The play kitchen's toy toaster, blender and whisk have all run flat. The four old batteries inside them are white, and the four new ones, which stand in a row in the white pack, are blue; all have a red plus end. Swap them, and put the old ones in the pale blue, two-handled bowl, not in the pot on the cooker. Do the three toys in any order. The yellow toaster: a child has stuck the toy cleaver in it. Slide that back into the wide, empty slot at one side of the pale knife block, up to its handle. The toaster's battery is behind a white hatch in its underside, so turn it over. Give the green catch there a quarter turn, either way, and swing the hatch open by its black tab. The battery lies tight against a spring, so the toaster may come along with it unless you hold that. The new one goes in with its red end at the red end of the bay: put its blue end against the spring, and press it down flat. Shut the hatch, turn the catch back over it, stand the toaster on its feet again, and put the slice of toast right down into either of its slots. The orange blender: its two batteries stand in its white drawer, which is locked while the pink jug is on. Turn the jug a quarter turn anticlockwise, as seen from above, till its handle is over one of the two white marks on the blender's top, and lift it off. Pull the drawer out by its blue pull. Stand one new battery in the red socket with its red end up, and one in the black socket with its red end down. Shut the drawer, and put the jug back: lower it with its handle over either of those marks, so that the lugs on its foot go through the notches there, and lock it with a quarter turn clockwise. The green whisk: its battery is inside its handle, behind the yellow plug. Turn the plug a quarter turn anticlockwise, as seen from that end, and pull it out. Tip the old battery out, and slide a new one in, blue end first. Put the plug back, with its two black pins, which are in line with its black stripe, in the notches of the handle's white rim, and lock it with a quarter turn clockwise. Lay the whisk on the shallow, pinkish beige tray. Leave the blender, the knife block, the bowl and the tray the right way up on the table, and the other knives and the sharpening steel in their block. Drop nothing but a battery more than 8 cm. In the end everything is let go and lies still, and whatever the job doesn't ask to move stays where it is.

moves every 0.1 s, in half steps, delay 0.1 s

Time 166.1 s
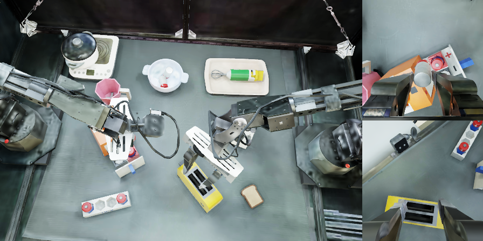C566 R509680291464587466430500572042 L468687324513597521493480598026

L548482558515478483490
L549484566517476483490
L547484564517478483490
L545484570517478483490
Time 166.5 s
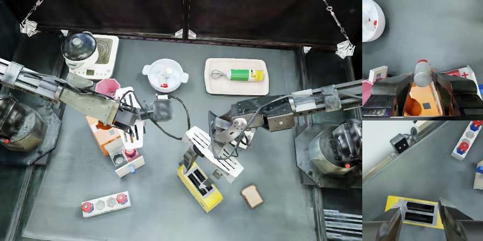C566 R509680291464587466430500572042 L475686334516593532478472593026

L547486574519476483490
L543486569517476483490
L540486575517476483490
L542482579519476481490
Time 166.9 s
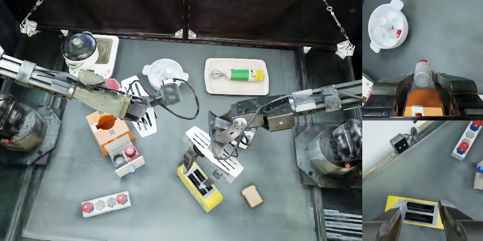C566 R509680291464587466430500572042 L481686347518587545461464585026

L539484573517478483490
L538484575517476483490
L540484579519474481490
L534482575519478483490
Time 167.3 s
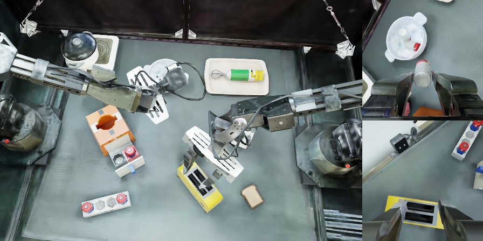C566 R509680291464587466430500572042 L486686359517581556445460574026

L532484577521476484490
L534484581521474482490
L529484570519478483490
L526488574521476484490
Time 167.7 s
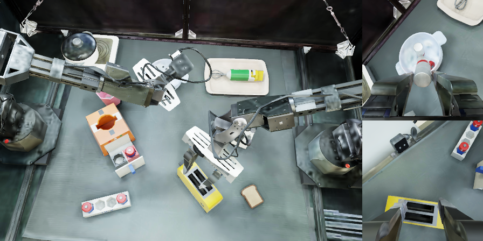C566 R509680291464587466430500572042 L490686371514573567432458560026

L528492578524472480490
L524490560517478485490
L518504552519480485490
L519514544519478483490
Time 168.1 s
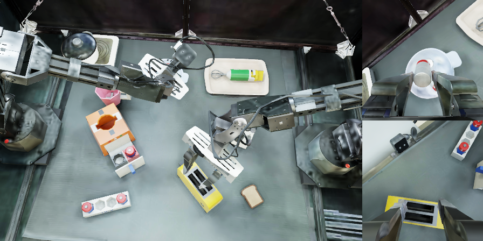C566 R509680291464587466430500572042 L493688379510566575422458547026

L516512533517484487490
L510510523511492493490
L507510517506496494490
L507514513504498496490
